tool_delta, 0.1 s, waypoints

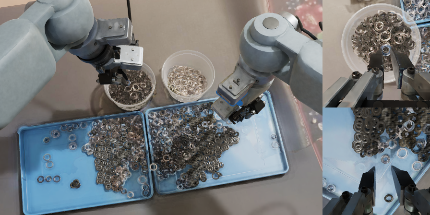R 166 990 394, -5 100 -5, -69 0 72, 23. L -79 935 454, 27 96 6, -3 7 -100, 12. Camera 1023, 0 92 39, 100 0 0

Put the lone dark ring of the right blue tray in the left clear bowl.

R508505509499501500501 L494501515500499500496
